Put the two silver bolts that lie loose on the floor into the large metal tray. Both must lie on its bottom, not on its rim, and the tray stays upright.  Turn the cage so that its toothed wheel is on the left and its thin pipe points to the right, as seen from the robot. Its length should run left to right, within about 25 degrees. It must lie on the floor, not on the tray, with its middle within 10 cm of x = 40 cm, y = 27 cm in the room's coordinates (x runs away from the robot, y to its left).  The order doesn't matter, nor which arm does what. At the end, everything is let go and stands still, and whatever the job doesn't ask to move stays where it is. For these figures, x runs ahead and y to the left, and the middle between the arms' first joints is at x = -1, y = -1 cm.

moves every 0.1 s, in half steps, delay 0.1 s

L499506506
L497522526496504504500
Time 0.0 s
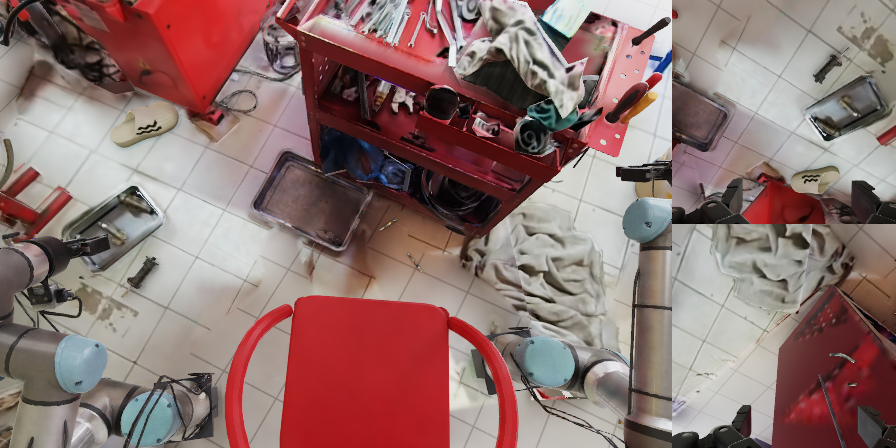C571 R665708360493587548401501483087 L367709315495588548401502487088

L494550554491508507500
L488588585485514510500
L479628614480522516500
L464674637474528517500
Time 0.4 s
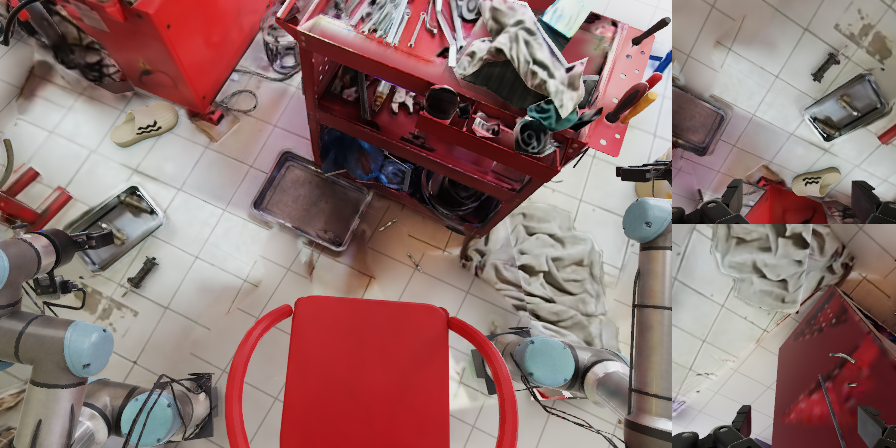C571 R665708360493587548401501483087 L367714321494589545401499490088

L449718647470532519500
L455682614474526513500
L443716608472530513500
L431750595468534512500
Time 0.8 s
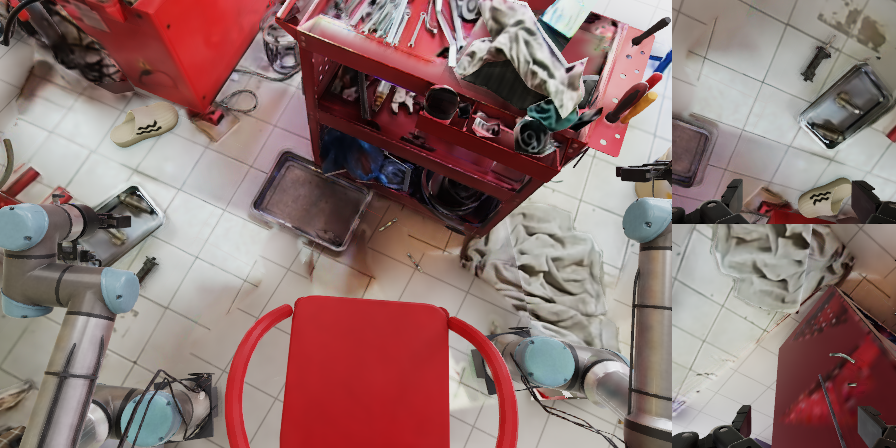C571 R665708360493587548401501483087 L362735337493593536400491502088

L442706570475528509500
L429746558471532509500
L417778539469534506500
L433726524475528503500
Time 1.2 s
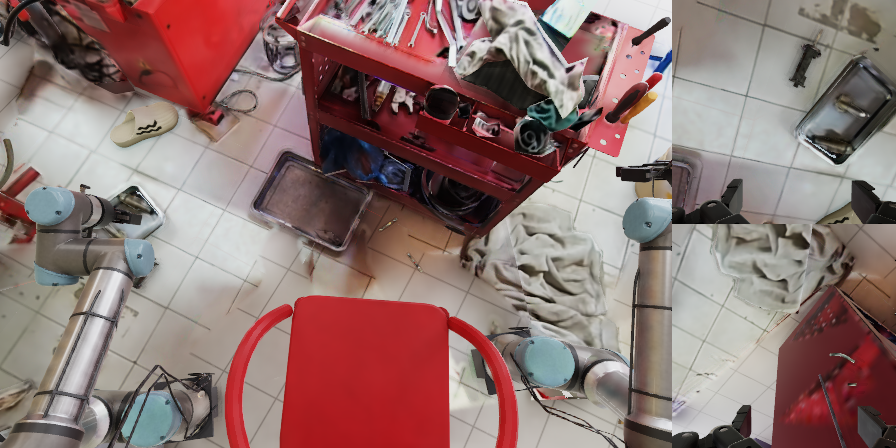C571 R665708360493587548401501483087 L354762347492596526402488516088

L423758505471532503500
L420776481472534501500
L436722476476526499500
L435740456476528497500
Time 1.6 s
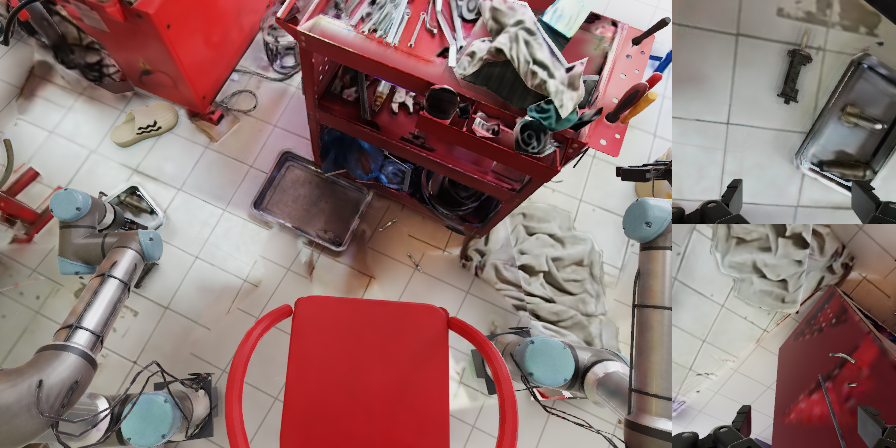C571 R665708360493587548401501483087 L345793349493599516405489530088

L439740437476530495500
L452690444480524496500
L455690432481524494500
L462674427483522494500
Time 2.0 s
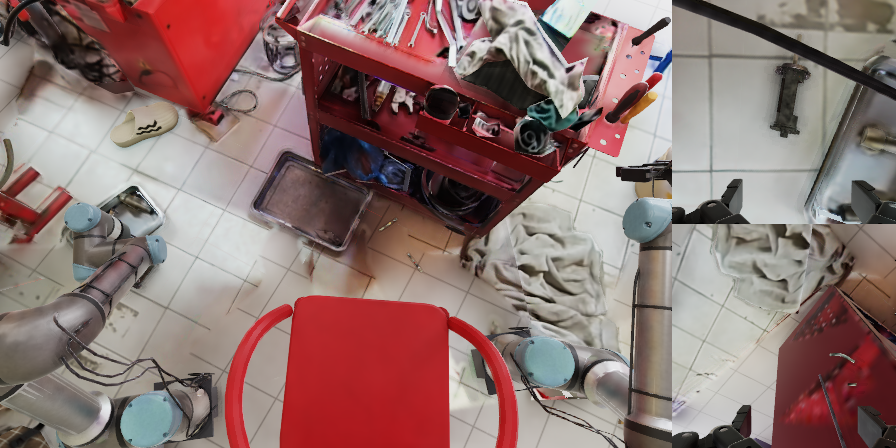C571 R665708360493587548401501483087 L338820343496600507409493542088

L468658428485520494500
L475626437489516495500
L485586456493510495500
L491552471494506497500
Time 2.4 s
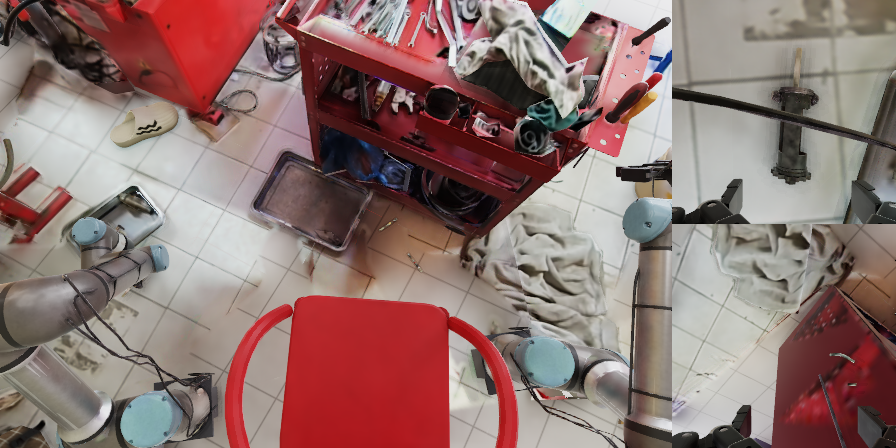C571 R665708360493587548401501483087 L334839336499600501413498549088

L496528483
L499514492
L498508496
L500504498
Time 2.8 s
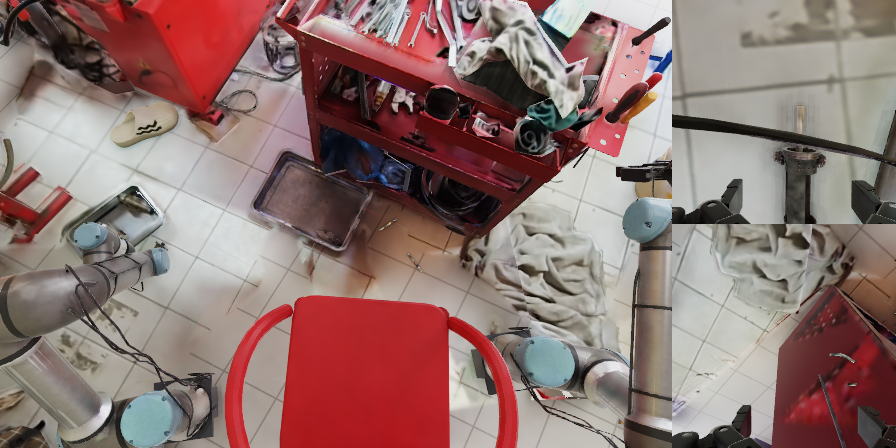C571 R665708360493587548401501483087 L333843333499600499414500551088

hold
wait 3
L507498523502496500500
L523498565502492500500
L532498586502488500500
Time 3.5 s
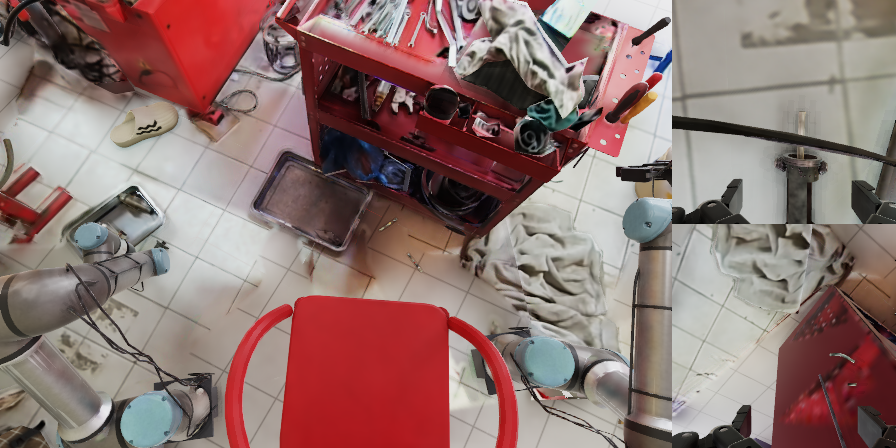C571 R665708360493587548401501483087 L333844333500600499414500551088

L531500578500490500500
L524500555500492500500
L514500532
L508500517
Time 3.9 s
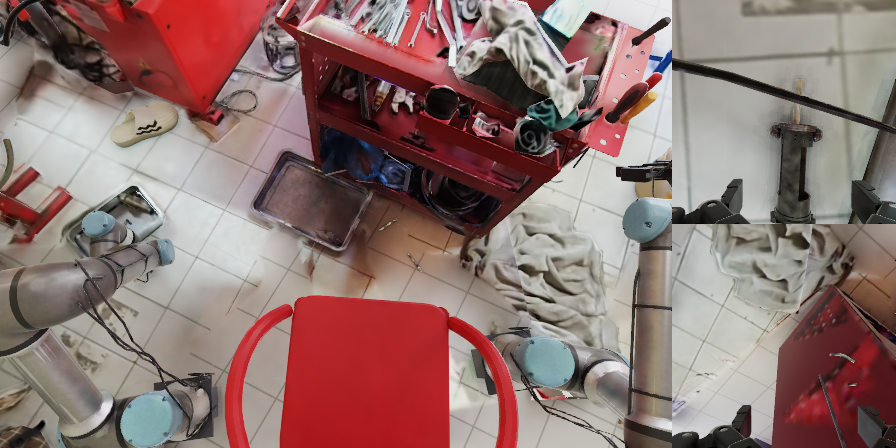C571 R665708360493587548401501483087 L336844342499600499412500547088

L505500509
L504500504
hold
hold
